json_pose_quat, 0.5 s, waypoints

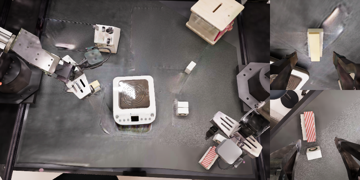R -222 -258 84, -29 26 -92, 65 76 1, 64. L -31 188 72, 11 -16 -98, 82 57 0, 64. Camera -300 -4 800, 33 2 -94, 5 -100 0
{"right": {"position": [-0.222, -0.258, 0.084], "rotation": [0.187, -0.341, -0.918, -0.075], "gripper": 0.064}, "left": {"position": [-0.031, 0.188, 0.072], "rotation": [0.089, 0.460, 0.882, -0.047], "gripper": 0.064}}

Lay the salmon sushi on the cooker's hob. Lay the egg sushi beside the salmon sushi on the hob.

{"right": {"position": [-0.247, -0.260, 0.075], "rotation": [0.190, -0.327, -0.923, -0.069]}}
